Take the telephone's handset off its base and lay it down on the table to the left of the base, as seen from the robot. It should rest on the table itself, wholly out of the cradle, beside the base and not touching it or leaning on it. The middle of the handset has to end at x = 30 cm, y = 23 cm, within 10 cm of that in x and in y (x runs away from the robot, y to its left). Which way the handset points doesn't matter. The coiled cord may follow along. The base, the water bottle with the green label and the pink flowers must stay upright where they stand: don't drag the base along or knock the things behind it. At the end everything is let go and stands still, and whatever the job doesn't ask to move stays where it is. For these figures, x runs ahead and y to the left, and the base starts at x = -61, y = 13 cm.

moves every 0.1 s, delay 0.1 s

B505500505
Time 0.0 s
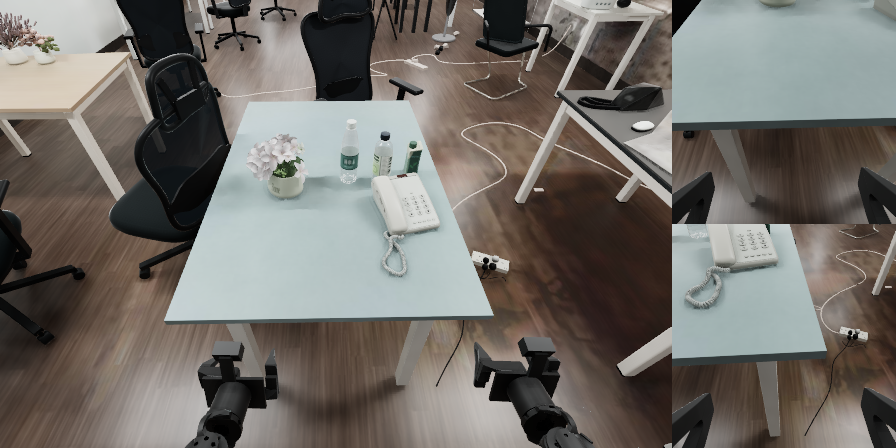C544 R579656327504535593600500496089e569645168 L457659326504539592600497497089e459644167 E500544

R498499501 L496498501 B510500508
R498499502 L497498501 B515500511
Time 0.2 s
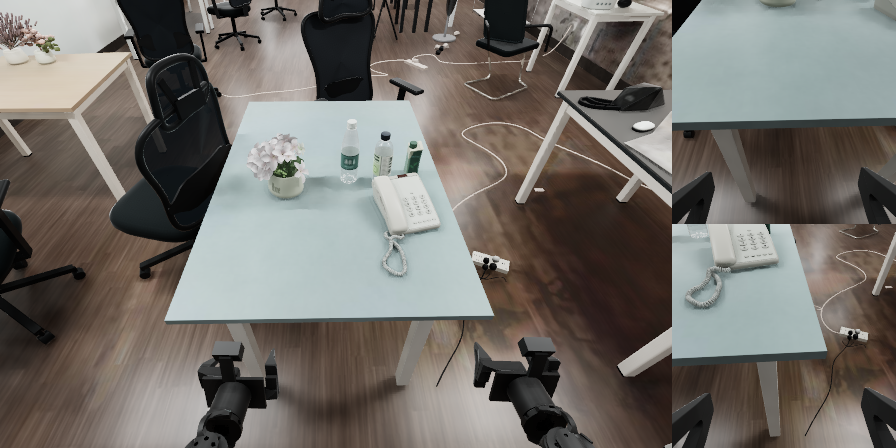C544 R579656328503535593600500497089e569645169 L457659326503539592600497497089e459644167 E500544

R499499502 L498498501 B518500513
B520500513
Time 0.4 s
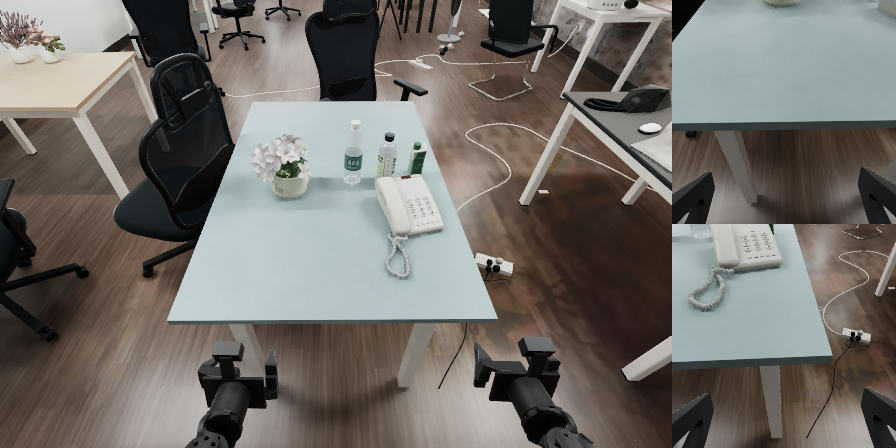C544 R579656328503535593600500497089e569645169 L457659326504539592600497497089e459644167 E500544

B520500513
B520500513
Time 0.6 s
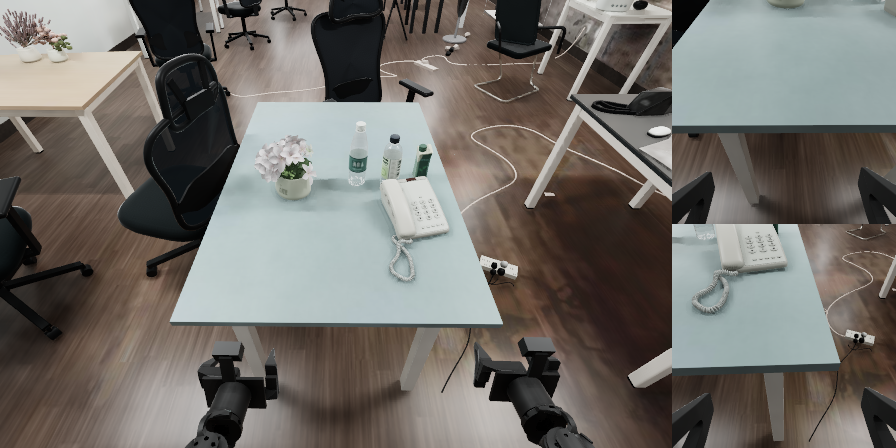C545 R580656324504535593600500496089e569645165 L458659322504539592600497497089e459644164 E500544

B520500513
B520500513
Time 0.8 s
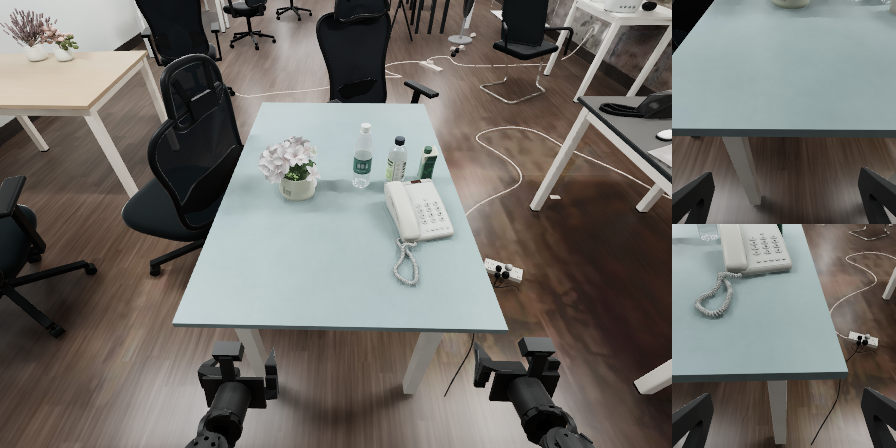C544 R580656327503535594600500497089e571645168 L458659324503539592600497498089e461644166 E500544

B520501512
B520501512
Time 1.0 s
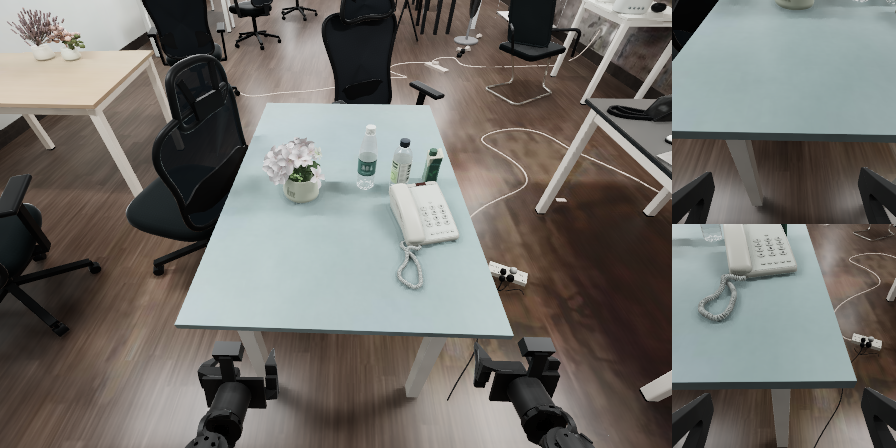C545 R581654325503535594600500497089e572643166 L459658323503539592600497498089e462642164 E500544

B519501512
B519501513
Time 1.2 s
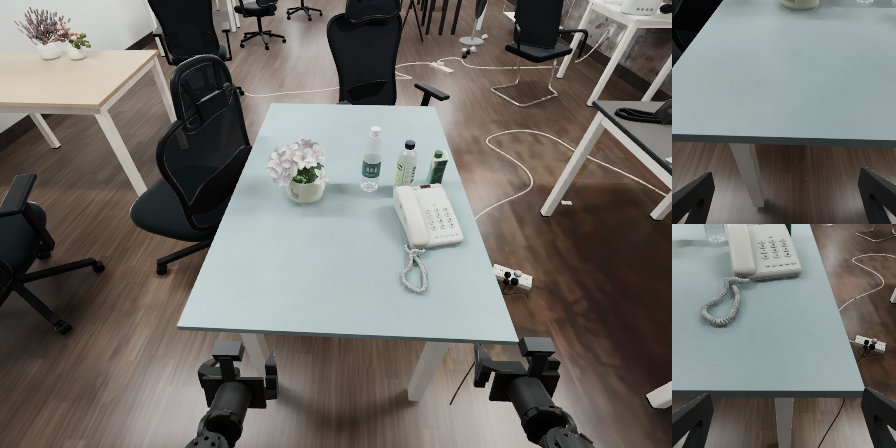C545 R579656327503535593600500497089e569645168 L457659324503539592600497498089e460644166 E500544

B519501513
B520501513
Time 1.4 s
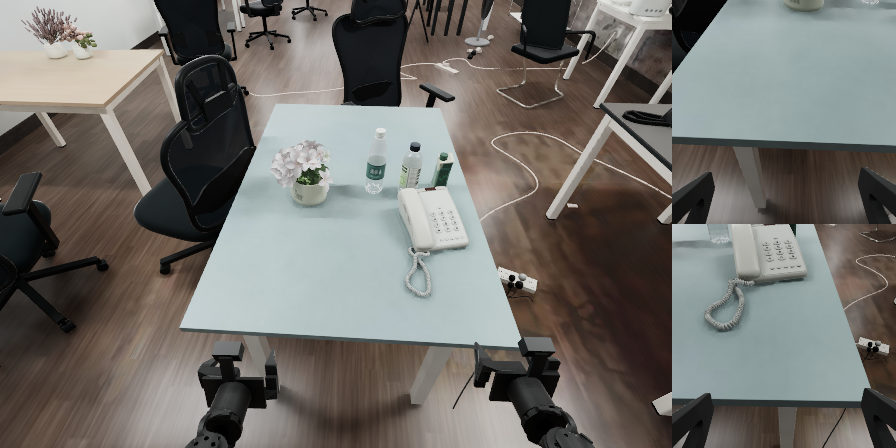C544 R577653323503535593600500497089e568642164 L455656321503539592600497498089e458641162 E500544

B520501513
B520501512
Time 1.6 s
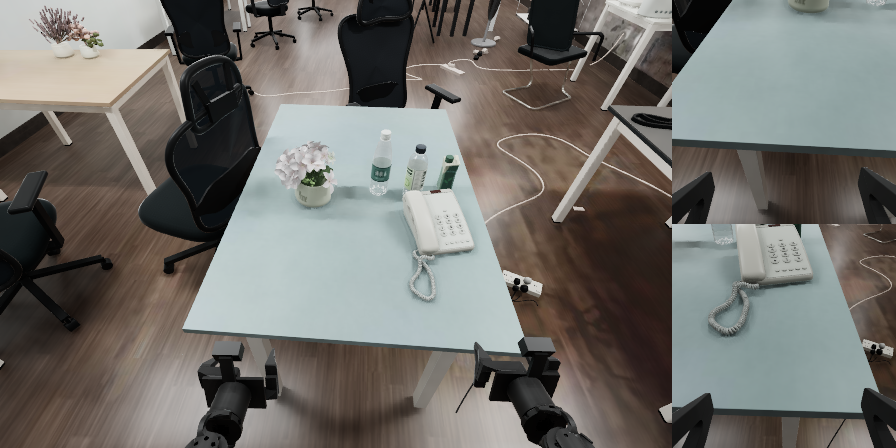C545 R580655321504535593600500496089e568644162 L458659321504539592600497496089e459643162 E500544

B520501512
B515501509
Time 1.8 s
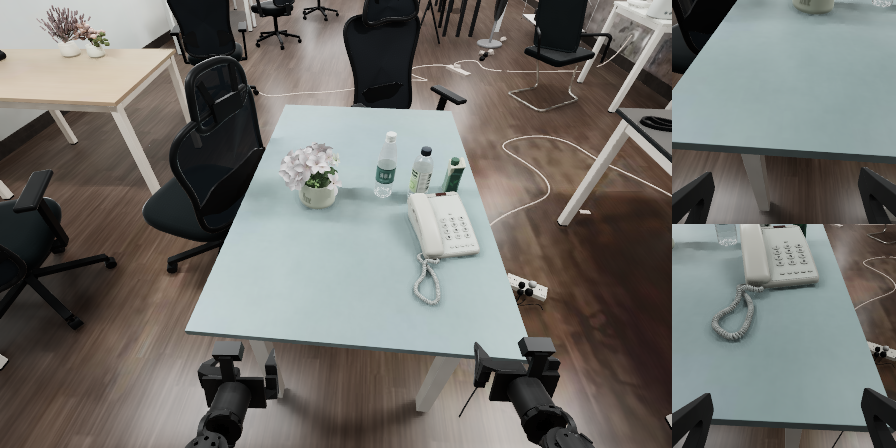C545 R580655322504535593600500496089e568644163 L457659321504539592600497497089e459644162 E500544

B510500505
B505500502
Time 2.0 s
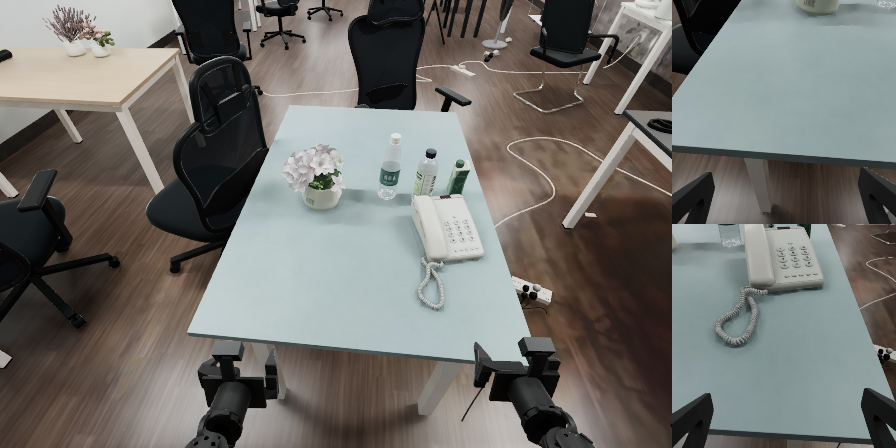C545 R580658326502535594600500498089e571647166 L458661323503539592600497498089e461646164 E500544

hold
hold
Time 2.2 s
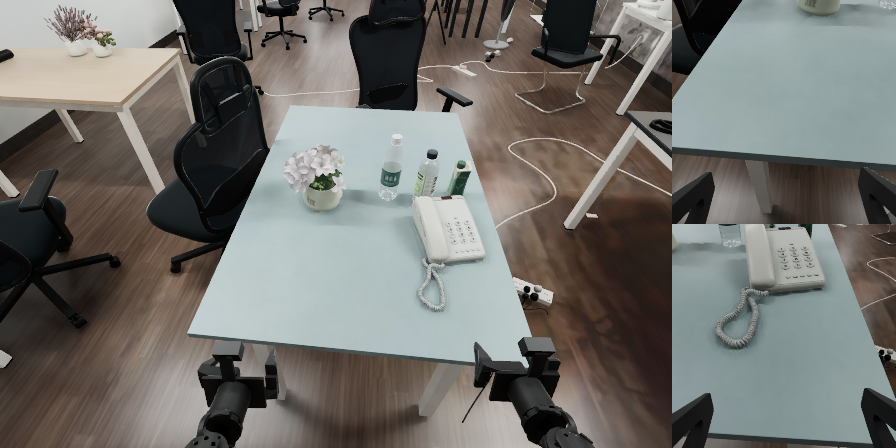C545 R580656325503535593600500497089e570645166 L458659323503539592600497498089e461644164 E500544

hold
R499499506500500500490
R499498512499499500490
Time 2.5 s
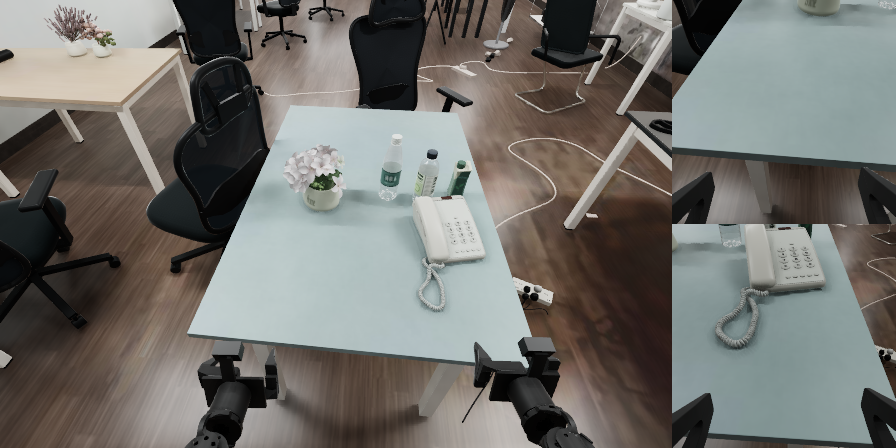C545 R580656325503535593600500497084e571645167 L458659323503539592600497498089e461644164 E500544

R497496525498498500500
R496494535498498500500
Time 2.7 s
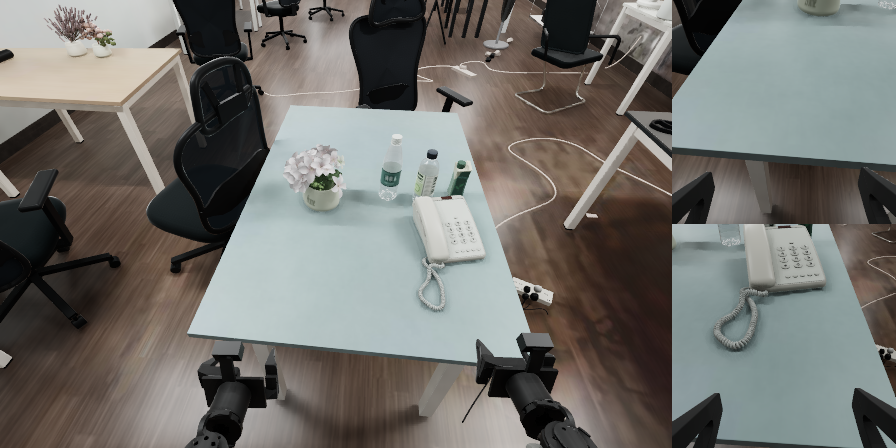C545 R580656328503537593600499497078e571647171 L458659323503539592600497498089e461644164 E500544

R494491550497497500500
R493489559496496499500e515517568
